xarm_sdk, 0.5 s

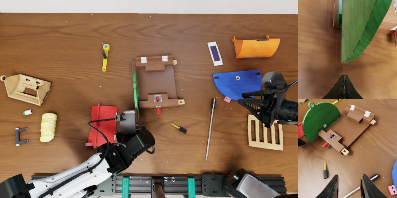R 251 -243 232, 46 71 -54, 74 -64 -22, 23. L 202 80 39, 63 -16 -76, 7 -96 25, 0. Camera 63 34 786, 32 0 -95, 1 -100 0
right.set_servo_cartesian([251.2, -243.4, 231.9, -158.3, -54.5, 30.8])
right.set_gripper_position(218)
left.set_servo_cartesian([202.5, 79.7, 39.2, 161.5, -36.5, 15.3])
left.set_gripper_position(0)

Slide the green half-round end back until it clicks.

right.set_servo_cartesian([251.3, -243.4, 232.0, -158.2, -54.6, 30.8])
right.set_gripper_position(209)
left.set_servo_cartesian([209.1, 78.0, 40.0, 161.4, -36.3, 15.2])
